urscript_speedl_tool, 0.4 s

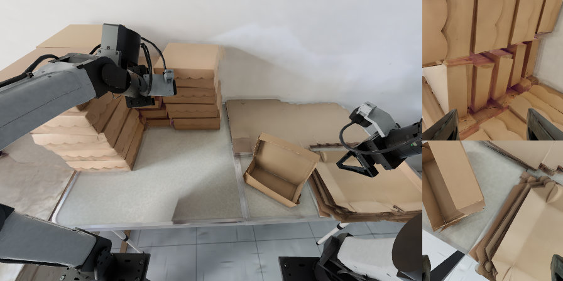R 341 361 289, -27 87 40, 84 1 54, 94. L -203 294 499, -4 61 79, 10 79 -60, 53. Camera 572, -2 72 70, 100 3 0

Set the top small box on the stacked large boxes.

speedl(in_tool([-0.001, -0.001, 0.000, 0.01, -0.01, 0.01]), a=5) # right
rq_move(11) # right
speedl(in_tool([-0.019, -0.019, 0.014, 0.13, -0.08, 0.09]), a=5) # left
rq_move(118) # left
